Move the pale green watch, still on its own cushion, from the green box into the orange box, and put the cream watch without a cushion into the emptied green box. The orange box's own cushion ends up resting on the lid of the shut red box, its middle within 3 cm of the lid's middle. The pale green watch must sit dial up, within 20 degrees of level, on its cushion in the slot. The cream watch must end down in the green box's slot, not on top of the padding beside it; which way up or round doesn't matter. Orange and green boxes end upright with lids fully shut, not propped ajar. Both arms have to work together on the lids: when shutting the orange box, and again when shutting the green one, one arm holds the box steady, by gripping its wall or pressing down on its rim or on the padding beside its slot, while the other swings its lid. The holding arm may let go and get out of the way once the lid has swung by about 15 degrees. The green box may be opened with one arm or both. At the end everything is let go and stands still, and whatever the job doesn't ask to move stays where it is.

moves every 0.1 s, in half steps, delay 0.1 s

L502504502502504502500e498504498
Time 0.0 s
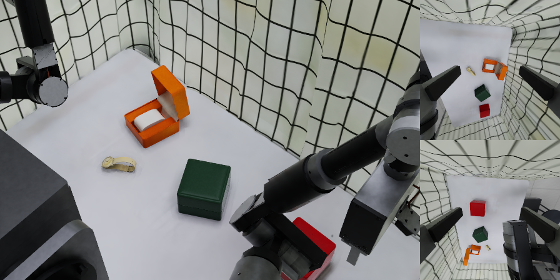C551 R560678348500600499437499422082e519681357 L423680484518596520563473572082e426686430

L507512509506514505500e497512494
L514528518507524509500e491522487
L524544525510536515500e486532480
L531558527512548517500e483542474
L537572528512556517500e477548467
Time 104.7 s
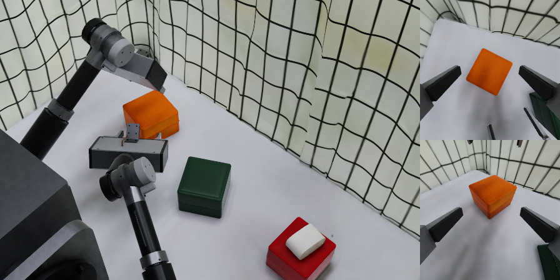C551 R462747454506553585600501493082e498727314 L465734481521589541589500454081e401720398

hold
hold
hold
hold
hold
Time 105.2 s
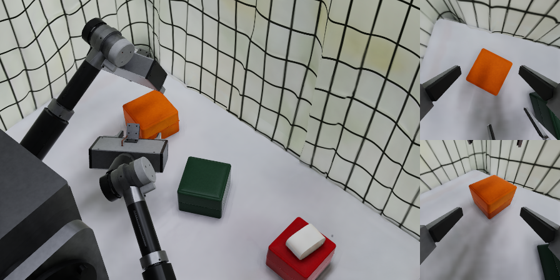C551 R461747454506553585600501493082e498727314 L465734481521589541589500454081e401720398

hold
hold
hold
hold
hold
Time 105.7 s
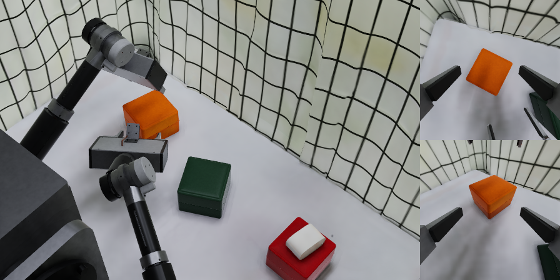C551 R461747454506553585600501493082e498727314 L465734481521589541589500454081e401720398

done
